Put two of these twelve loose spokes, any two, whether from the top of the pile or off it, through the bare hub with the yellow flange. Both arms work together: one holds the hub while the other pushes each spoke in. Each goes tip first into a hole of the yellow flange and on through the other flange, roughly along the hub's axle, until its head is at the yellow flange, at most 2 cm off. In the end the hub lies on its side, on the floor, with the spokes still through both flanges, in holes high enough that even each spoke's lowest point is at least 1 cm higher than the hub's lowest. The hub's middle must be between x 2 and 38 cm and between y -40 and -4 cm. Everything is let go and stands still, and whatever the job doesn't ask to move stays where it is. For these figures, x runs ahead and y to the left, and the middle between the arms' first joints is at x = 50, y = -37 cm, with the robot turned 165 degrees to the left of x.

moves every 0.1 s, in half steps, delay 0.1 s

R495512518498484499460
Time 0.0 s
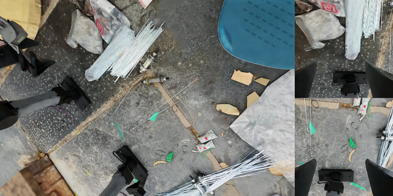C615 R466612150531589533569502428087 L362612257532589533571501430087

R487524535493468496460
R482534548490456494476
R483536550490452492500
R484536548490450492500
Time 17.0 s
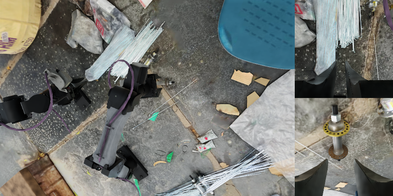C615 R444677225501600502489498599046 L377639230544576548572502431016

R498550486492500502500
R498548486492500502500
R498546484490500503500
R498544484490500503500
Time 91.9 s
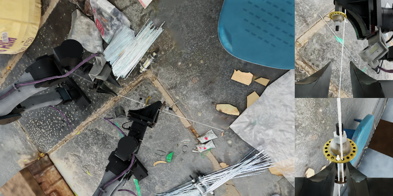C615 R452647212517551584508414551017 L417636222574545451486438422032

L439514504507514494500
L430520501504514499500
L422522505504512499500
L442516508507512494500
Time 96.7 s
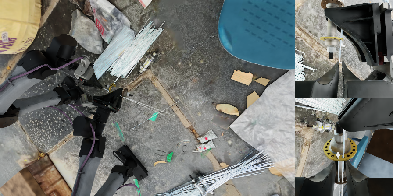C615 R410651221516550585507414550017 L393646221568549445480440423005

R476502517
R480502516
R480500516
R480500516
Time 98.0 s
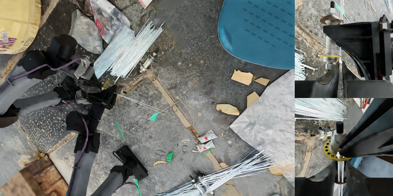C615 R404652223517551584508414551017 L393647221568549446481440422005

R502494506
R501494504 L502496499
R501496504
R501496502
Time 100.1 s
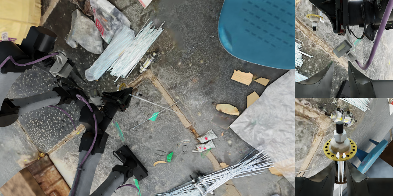C615 R420659221516574566508433574017 L383632224567550445481440422026

R527538515463484516490
R527536513463484516490
R527532515463484516490
R529532515465484516490
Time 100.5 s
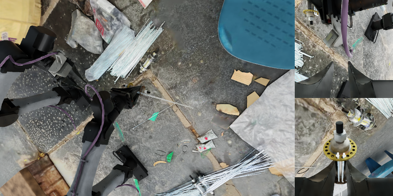C615 R426666220509589545506455589017 L383631224568549445480441422026

R529534515465486516490
R530536512463486516490
R530540510463486516490
R532542510465488516490
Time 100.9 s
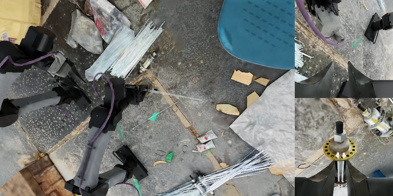C615 R432671221502598521503479598017 L383631224568549446480441422026

R525548508473490516490
R516552506481494514490
R507544502489496511490
R499540496492498510490
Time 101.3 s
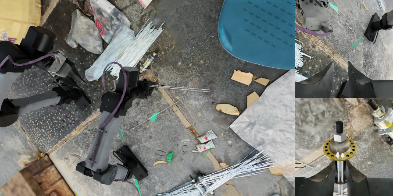C615 R436678223499600507498493600017 L383631224568549445480441422026

R496534495497500511490
R498532492495502512490
R497538488495502512490
R496542487492504510490
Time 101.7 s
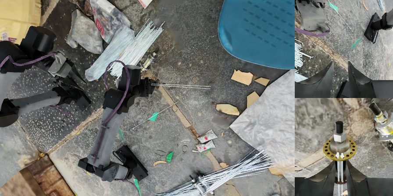C615 R437681224498600506497494600017 L383631224568549445480440422026

R496540485494504510490
R495542481492504510490
R494542479492504510490
R494538479491504511490
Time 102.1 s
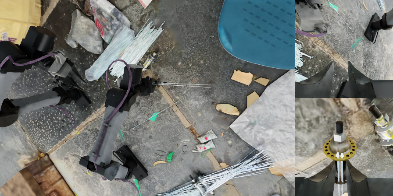C615 R437683225498600507496493600017 L383631224568549445480440422026

R494534477491504511490
R494528479491504511490
R494526479492504510490
R494524479492504510490
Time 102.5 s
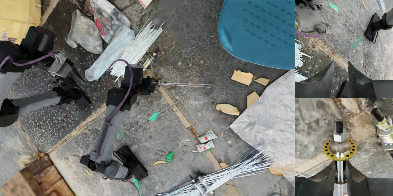C615 R437685225498600506496494600017 L383631224568549445480440422026

R494524479492504510490
R495522483494504510490
R496516487496502507490
R496508493
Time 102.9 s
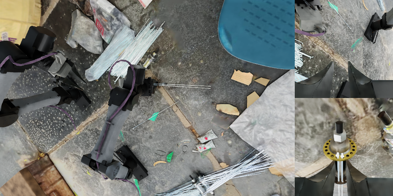C615 R437687223495600504498496600017 L383631224568549445480440422026

R497504497
R497504497
R498504499
R497504497
R499504496
R499504496
R499504496
R499504496
R499502496
R499502496
R497502497
R499502498498500499540
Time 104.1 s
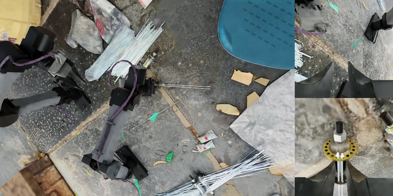C615 R436687223494600504498496600017 L383631224568549445480440422026

R499502496498500499540
R499474504502500499540
R500446506502500499520
R501402510504500499515
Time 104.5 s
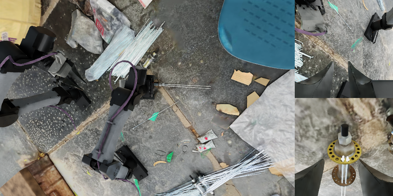C615 R436688220493600501498499600064 L383631224568549445480440422026

R505360526512500497506
R507384533517500495500
R507422533519500495500
R503452520513500496500
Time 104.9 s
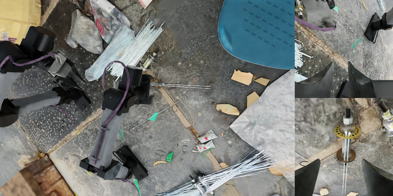C615 R436676220492600498498502600074 L383631224568549445480440422026

R503454518512500497500
R503454518512500497500
R503462518512500497500
R503472510508500498500
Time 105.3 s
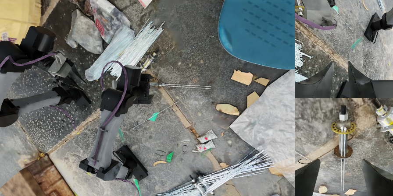C615 R436674222493600501498499600074 L383631224568549445480440422026

R502478506506500498500
R501486504
R500494500
hold
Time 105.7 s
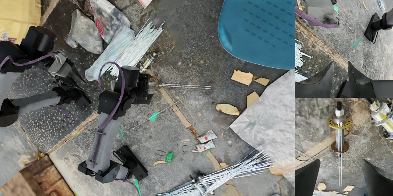C615 R436670223493600504498496600074 L383631224568549445480440422026

hold
hold
hold
hold
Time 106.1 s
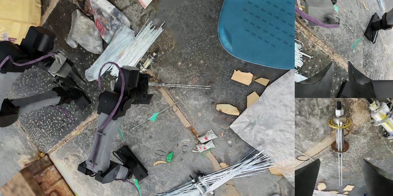C615 R436670223494600504498496600074 L383631224568549445480440422026

hold
hold
hold
hold
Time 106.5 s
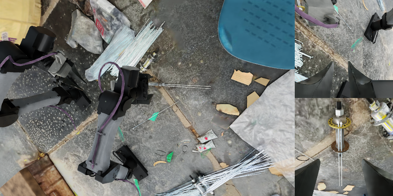C615 R436670223494600504498496600074 L383631224568549445480440422026

hold
hold
hold
hold
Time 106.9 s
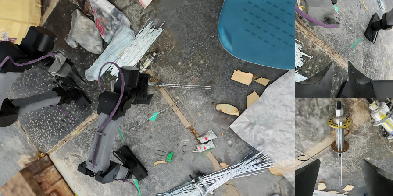C615 R436670223494600504498496600074 L383631224568549445480440422026

done
